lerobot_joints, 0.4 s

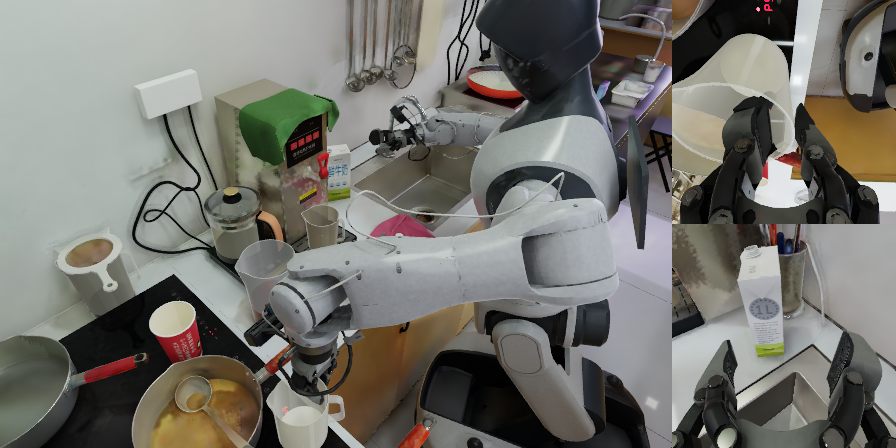R joints -91 -28 90 -95 -34 -30 0, 503 -348 175, 82 56 -14, 56 -83 0, 89. L joints -110 -32 124 -92 -22 -32 -67, 272 587 237, 1 0 -100, -28 -96 -1, 15. Camera 82 933 925, 31 -70 -64, -92 -40 0
{"right_j1.pos": -91.2, "right_j2.pos": -28.1, "right_j3.pos": 90.3, "right_j4.pos": -94.6, "right_j5.pos": -34.0, "right_j6.pos": -29.9, "right_j7.pos": -0.5, "right_grip.pos": 74, "left_j1.pos": -110.1, "left_j2.pos": -32.0, "left_j3.pos": 124.3, "left_j4.pos": -92.2, "left_j5.pos": -21.8, "left_j6.pos": -31.9, "left_j7.pos": -66.5, "left_grip.pos": 13}

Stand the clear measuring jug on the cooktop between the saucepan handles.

{"right_j1.pos": -91.2, "right_j2.pos": -28.1, "right_j3.pos": 90.3, "right_j4.pos": -94.6, "right_j5.pos": -34.0, "right_j6.pos": -29.9, "right_j7.pos": -0.5, "right_grip.pos": 74, "left_j1.pos": -108.9, "left_j2.pos": -28.8, "left_j3.pos": 126.1, "left_j4.pos": -92.9, "left_j5.pos": -17.6, "left_j6.pos": -30.0, "left_j7.pos": -62.7, "left_grip.pos": 0}
